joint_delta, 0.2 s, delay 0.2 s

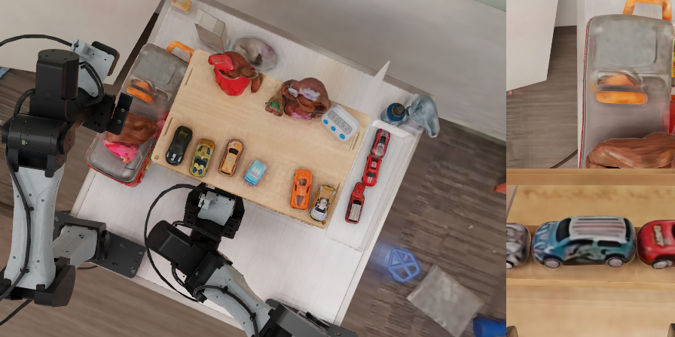R joints 76 91 38 -7 55 57, 205 34 85, 86 9 -51, 8 -100 -3, 63. L joints 13 76 97 -84 7 12, 274 273 313, 46 -2 -89, -1 -100 1, 97. Camera 181 -43 1567, 5 2 -100, 38 -93 0

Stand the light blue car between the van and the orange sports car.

R467542530536506446501 L500500500500500500501
